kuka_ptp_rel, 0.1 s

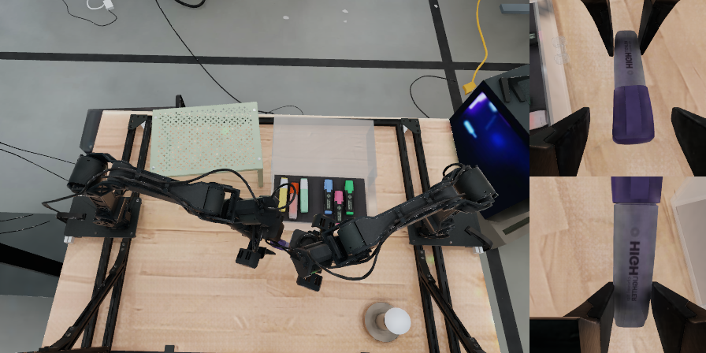R joints 23 100 75 -47 15 36, -108 -85 121, 12 38 -92, 96 -28 1, 24. L joints -8 104 78 -27 6 7, -85 -9 150, -18 -59 -79, -96 29 0, 56. Camera -292 5 1032, 40 2 -91, 3 -100 -1

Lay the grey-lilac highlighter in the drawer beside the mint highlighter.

R: PTP_REL {A1 -1.10, A2 -1.02, A3 0.11, A4 -2.04, A5 0.64, A6 2.55}
R: GRIP(0.0)
L: PTP_REL {A1 0.14, A2 -4.95, A3 -2.50, A4 -2.48, A5 0.07, A6 0.08}
L: GRIP(79.4)
